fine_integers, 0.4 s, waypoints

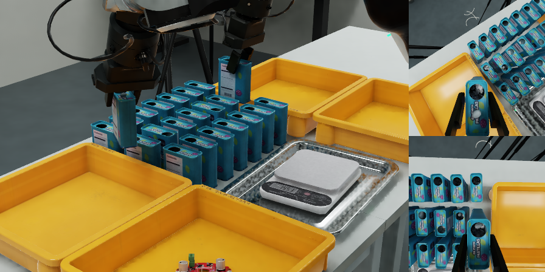R 481 -153 170, 39 2 -92, 4 -100 0, 34. L 457 253 212, 55 -34 -76, -53 -85 0, 34. Camera -419 1098 668, 57 -71 -41, -78 -62 0
48069,-15278,16972,-30677,-562,-6224,3365,45692,25314,21219,26762,-7765,9824,3352

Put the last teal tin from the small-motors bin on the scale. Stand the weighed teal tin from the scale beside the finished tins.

47601,-15373,8935,-30737,-552,-6025,2346,42409,22054,21088,26466,-8461,9655,2310
